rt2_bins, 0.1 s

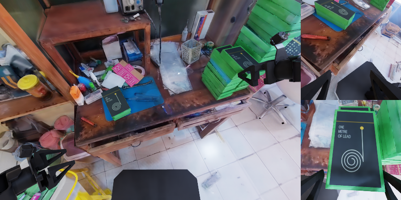R 560 -342 220, 64 22 -74, 33 -94 1, 98. L 293 320 84, 58 -64 -50, -58 -76 30, 68. Base. Camera 218 27 581, 53 1 -85, 0 -100 -1

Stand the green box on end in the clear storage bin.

0 128 128 128 128 128 128 27 128 128 128 128 128 128 78 128 128 128
